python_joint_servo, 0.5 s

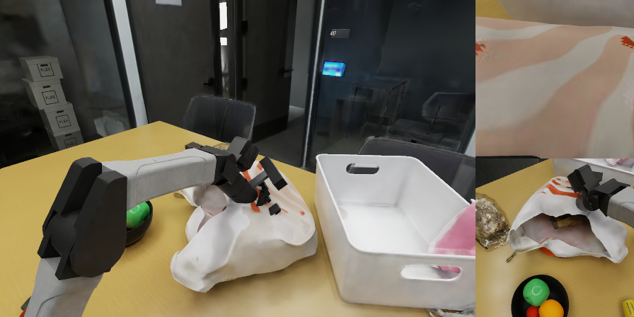R joints -4 126 111 -42 16 34, 529 -65 46, 51 -32 -80, -66 -74 -13, 74. Camera 72 -319 510, 74 49 -46, 54 -84 -2
arm.servo_j([-0.078, 2.194, 1.944, -0.729, 0.282, 0.600])
arm.gripper.move(0.074)

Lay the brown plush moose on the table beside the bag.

arm.servo_j([-0.080, 2.199, 1.908, -0.669, 0.256, 0.571])
arm.gripper.move(0.046)
